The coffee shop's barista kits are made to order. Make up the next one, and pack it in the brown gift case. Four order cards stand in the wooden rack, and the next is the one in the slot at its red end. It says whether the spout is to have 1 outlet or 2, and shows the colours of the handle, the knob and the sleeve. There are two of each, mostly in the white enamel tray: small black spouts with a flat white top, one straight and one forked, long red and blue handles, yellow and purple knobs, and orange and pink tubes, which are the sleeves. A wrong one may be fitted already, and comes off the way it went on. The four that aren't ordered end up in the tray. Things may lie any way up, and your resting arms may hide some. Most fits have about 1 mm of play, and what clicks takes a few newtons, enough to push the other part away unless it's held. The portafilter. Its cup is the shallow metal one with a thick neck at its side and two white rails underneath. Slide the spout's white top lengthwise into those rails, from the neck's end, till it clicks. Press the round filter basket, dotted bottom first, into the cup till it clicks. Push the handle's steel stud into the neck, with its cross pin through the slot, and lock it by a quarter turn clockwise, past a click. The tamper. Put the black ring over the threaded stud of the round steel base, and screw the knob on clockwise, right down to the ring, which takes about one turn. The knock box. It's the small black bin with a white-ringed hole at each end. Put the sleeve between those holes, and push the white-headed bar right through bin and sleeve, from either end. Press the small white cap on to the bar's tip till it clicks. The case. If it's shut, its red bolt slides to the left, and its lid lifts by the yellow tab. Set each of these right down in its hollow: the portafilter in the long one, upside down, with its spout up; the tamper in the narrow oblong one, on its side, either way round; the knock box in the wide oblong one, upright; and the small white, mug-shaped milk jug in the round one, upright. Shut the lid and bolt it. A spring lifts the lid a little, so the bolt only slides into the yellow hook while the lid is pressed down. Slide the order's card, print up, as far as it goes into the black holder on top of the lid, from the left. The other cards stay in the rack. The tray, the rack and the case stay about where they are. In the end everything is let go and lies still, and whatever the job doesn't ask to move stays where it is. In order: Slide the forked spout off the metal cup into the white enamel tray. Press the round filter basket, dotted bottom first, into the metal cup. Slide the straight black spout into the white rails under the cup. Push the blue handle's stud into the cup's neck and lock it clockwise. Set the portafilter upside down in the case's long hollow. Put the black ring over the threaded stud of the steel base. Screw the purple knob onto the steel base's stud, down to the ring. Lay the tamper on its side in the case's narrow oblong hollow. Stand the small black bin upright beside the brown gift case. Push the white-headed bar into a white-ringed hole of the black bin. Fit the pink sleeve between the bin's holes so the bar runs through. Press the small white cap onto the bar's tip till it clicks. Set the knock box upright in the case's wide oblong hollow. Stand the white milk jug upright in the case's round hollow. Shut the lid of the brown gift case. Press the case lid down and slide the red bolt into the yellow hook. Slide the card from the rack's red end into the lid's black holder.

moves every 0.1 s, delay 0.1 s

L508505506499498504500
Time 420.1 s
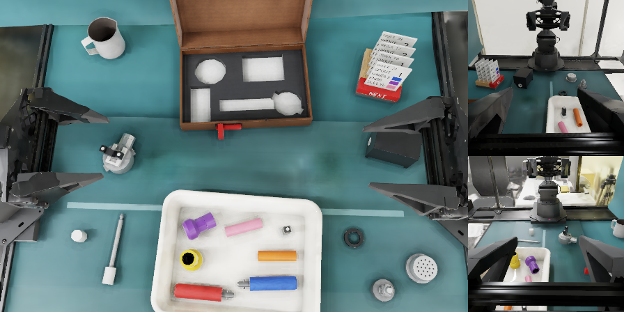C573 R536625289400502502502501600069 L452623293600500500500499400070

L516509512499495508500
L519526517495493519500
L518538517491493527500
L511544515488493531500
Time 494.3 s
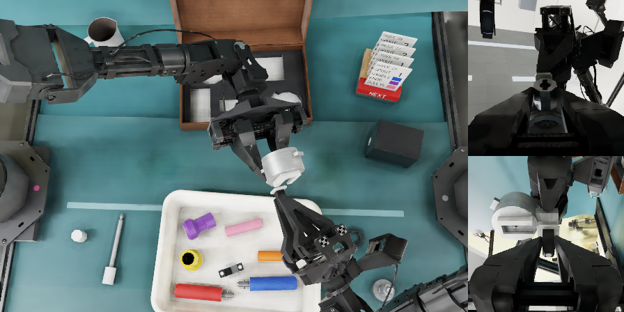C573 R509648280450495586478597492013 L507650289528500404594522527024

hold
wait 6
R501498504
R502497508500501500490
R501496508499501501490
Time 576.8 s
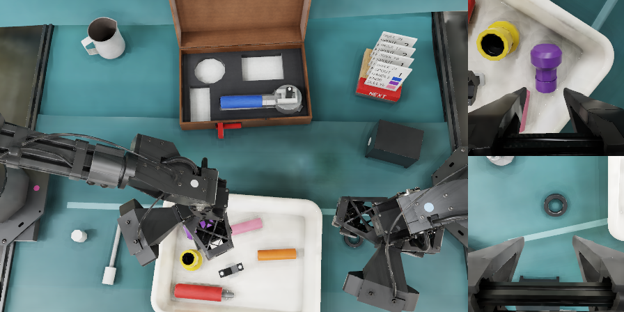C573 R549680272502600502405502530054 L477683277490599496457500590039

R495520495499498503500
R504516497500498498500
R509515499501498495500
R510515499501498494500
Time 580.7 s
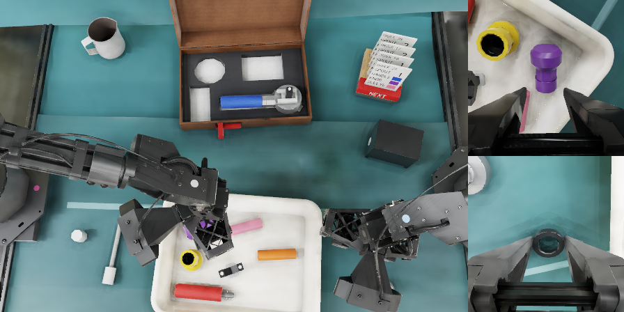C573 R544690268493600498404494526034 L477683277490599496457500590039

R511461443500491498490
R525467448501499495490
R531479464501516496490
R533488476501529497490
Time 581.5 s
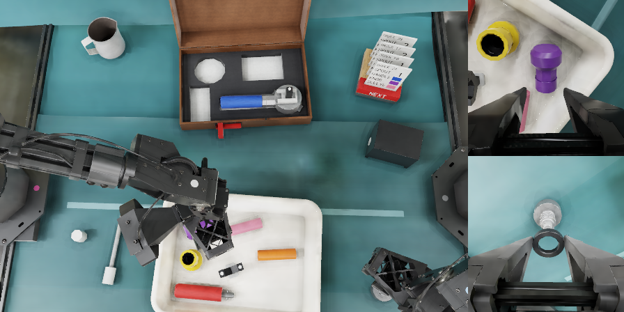C573 R560683250502600502426500567034 L477683277490599496457500590039

R495511493497509503490
R493505493497503503490
R496503495
R498503497
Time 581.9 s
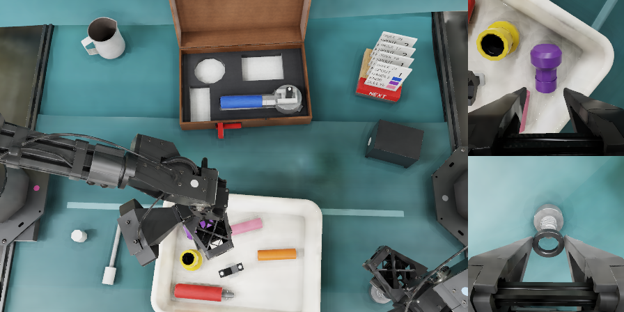C573 R558686248498600499431500572034 L477683277490599496457500590039

R499502498
R499502499
R500502499
R500502499
R500502499
R500502499
R500502499
R500502499
R500502499
R501503499
R500502499
R498504498
R498506497502500499490
R496507496502501498490
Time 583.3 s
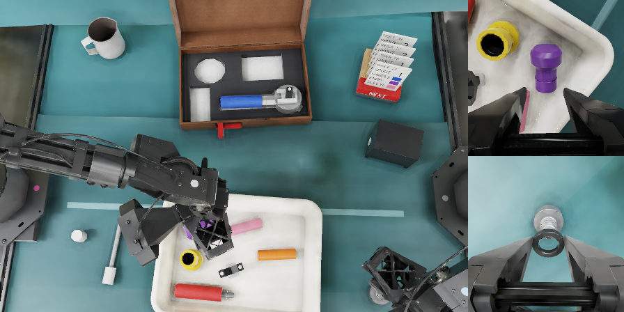C573 R558686247498600498431500573034 L477683277490599496457500590039

R496507495
R498507497502501498490
R499506498
R499505499
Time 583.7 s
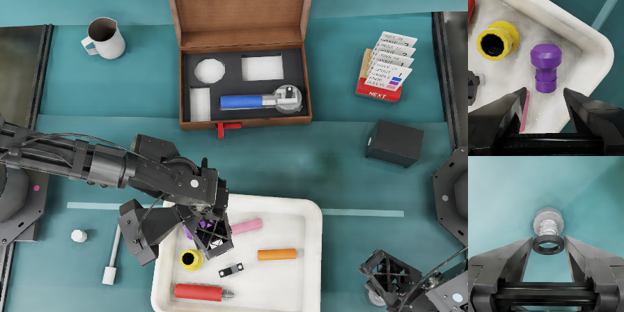C573 R557688247500600500432500573034 L477683277490599496457500590039

R500506499
R500507499
R500508499
R500507499501501500490
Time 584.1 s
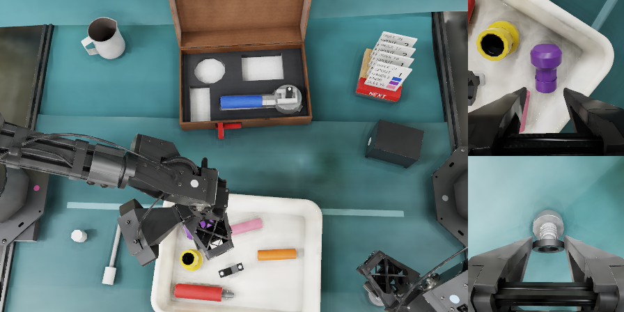C573 R557689246499600500432500574034 L477683277490599496457500590039

R500505499
R500504499
R501504500
R501504500
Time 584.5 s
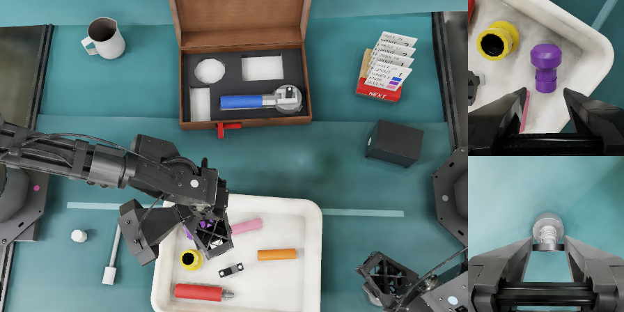C573 R556689246499600500433499574033 L477683277490599496457500590039

R501503500
R501503500
R501503500
R501504500
R501503500
R501503500
R501503500
R501503500
R502503500
R502503500
R492508491502499498490
R483513482503498496490
R486514485510499489490
R494515493517499482490
R500500500500500500490
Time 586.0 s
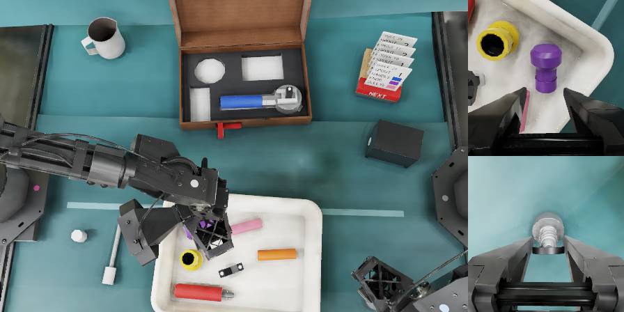C573 R554690244507600506433500574033 L477683277490599496457500590039

R500500500500500500490
R501498501498501501469
R499499499501500498470
R497498498500500500469
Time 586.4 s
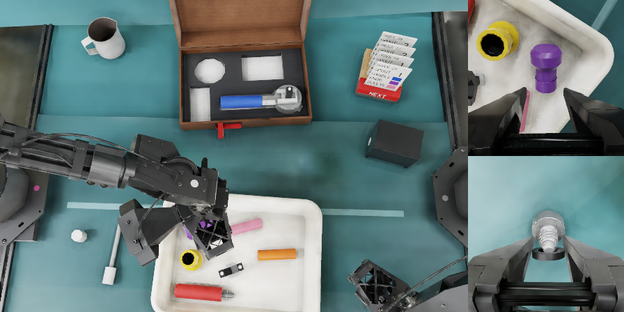C573 R555691245507600507433500574032 L477683277490599496457500590039

R497497498
R497497497
R487504488501500499490
R477511479503499497490
R485512486511500489490
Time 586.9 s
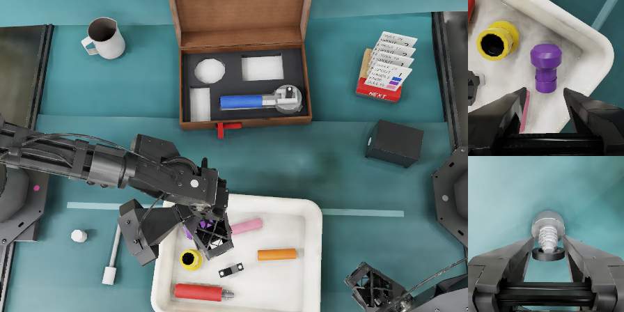C573 R551691242509599508433500574032 L477683277490599496457500590039

R497512497518500481490
R506511504523500476490
R507510506524500475490
R508508507524500475490
